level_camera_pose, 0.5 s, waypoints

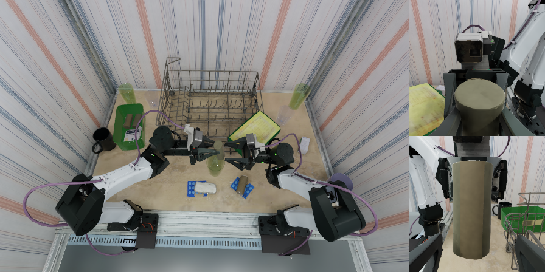R 83 686 366, -99 -12 4, 4 1 100, 62. L 40 648 361, 100 -3 -3, -3 -2 -100, 29. Camera 952, 0 84 54, 100 0 0
R521671341401488504504501600062 L510662340600497497497498400029

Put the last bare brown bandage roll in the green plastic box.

R527675339401500514514509599019 L488663343599506513514488402019
